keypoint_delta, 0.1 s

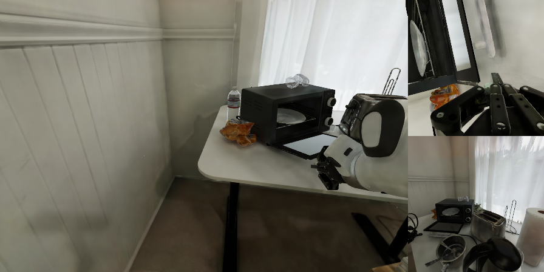R 356 374 527, -3 54 84, 2 84 -54, 0. Camera 416, 0 45 89, 100 1 0

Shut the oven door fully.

R498507526500501500500501500
